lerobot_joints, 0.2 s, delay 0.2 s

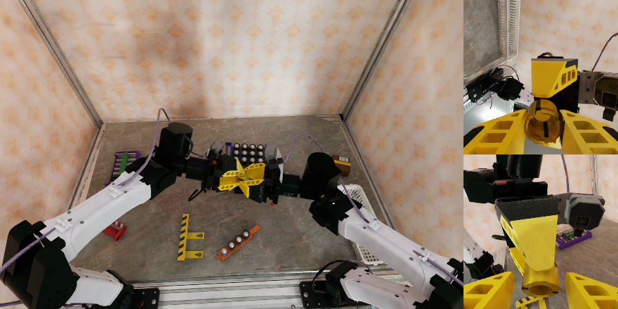R joints 28 60 37 18 -47 11, 226 -44 299, 25 97 -7, 93 -26 -26, 43. L joints -31 82 66 -12 57 -78, 232 -26 302, -7 -96 -26, 18 -27 95, 27. Camera -119 16 833, 62 -4 -78, -5 -100 2
{"right_j1.pos": 28.2, "right_j2.pos": 60.0, "right_j3.pos": 36.9, "right_j4.pos": 17.5, "right_j5.pos": -46.8, "right_j6.pos": 10.7, "right_grip.pos": 46, "left_j1.pos": -31.3, "left_j2.pos": 81.9, "left_j3.pos": 65.6, "left_j4.pos": -11.7, "left_j5.pos": 56.7, "left_j6.pos": -78.2, "left_grip.pos": 29}

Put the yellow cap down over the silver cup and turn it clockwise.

{"right_j1.pos": 28.4, "right_j2.pos": 60.1, "right_j3.pos": 36.9, "right_j4.pos": 18.0, "right_j5.pos": -46.5, "right_j6.pos": 10.9, "right_grip.pos": 41, "left_j1.pos": -31.3, "left_j2.pos": 81.9, "left_j3.pos": 65.6, "left_j4.pos": -11.7, "left_j5.pos": 56.7, "left_j6.pos": -78.2, "left_grip.pos": 0}
